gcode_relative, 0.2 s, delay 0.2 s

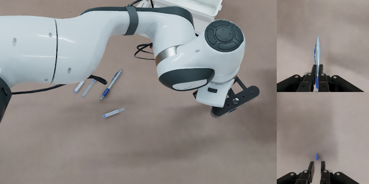R 440 -538 37, 0 0 -100, 100 4 0, 17. L 351 -237 47, 11 -21 -97, -42 88 -24, 8. Camera 0 -3 799, 43 -1 -90, 0 -100 1

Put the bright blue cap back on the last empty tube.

T1 G91 G1 X0.0 Y-0.4 Z-0.4 A0.0 B0.0 C0.0 S17.0
T2 G91 G1 X0.2 Y0.0 Z0.4 A0.0 B0.0 C0.0 S5.5
